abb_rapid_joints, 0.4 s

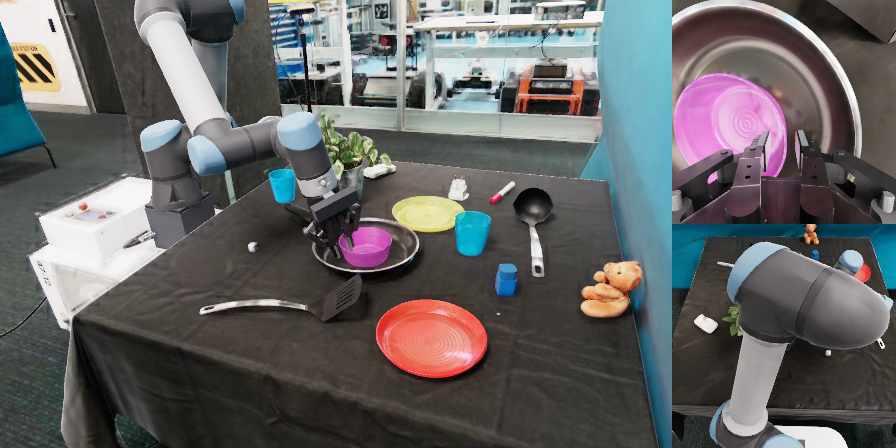R joints -212 -61 103 -134 -76 9, 620 -153 46, 16 19 -97, -63 -73 -25, 24. Camera 994 -908 552, -40 79 -47, 90 42 -7
MoveAbsJ [-211.6,-61.3,102.6,-133.6,-75.6,9.3], vmax, fine, tool0;
g_MoveTo 24.1;

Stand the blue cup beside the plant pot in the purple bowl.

MoveAbsJ [-211.8,-62.1,102.5,-132.8,-75.7,9.1], vmax, fine, tool0;
g_MoveTo 24.2;
